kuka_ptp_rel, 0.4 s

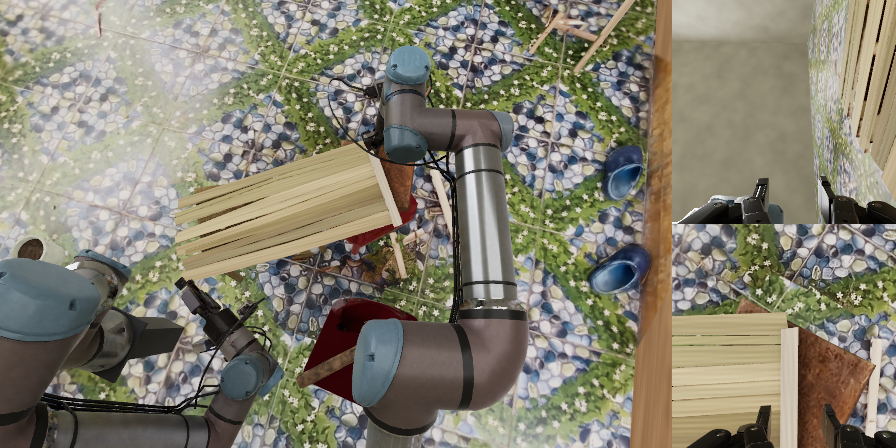R joints 110 -36 39 -94 -90 -199, 737 -31 143, 0 0 -100, 64 -77 0, 44. L joints -2 -61 120 -59 -70 -269, 217 282 114, 36 93 0, 0 0 -100, 43. Camera 286 -87 959, 25 11 -96, 40 -92 0

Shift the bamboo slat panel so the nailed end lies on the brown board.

END
